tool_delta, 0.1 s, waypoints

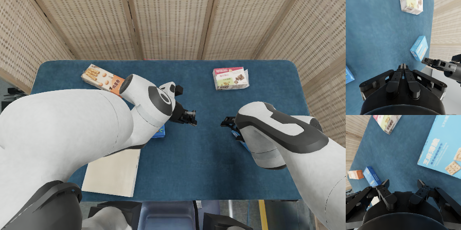R 242 744 210, -36 90 25, 74 44 -51, 85. L 90 732 244, 67 73 -11, 73 -68 -9, 1. Camera 873, 1 94 35, 100 -1 0

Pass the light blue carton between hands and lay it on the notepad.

R511535481501500499499 L528531541497502500499
